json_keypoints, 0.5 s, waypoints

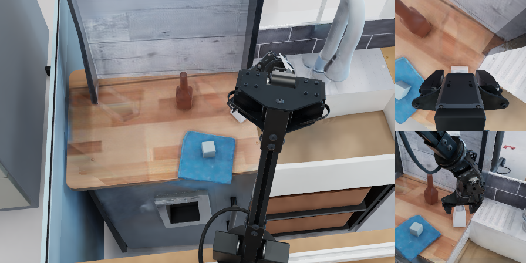R 339 -38 55, 29 22 -93, 59 -81 -1, 53. Camera -190 93 849, 50 -3 -87, -6 -100 0
{"arm": {"points": [304.3, -65.1, 167.1, 317.7, -8.6, 55.9, 360.6, -67.9, 55.1]}}

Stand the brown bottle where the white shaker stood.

{"arm": {"points": [297.5, -23.6, 227.7, 301.3, 40.7, 120.0, 357.6, -6.0, 118.9]}}
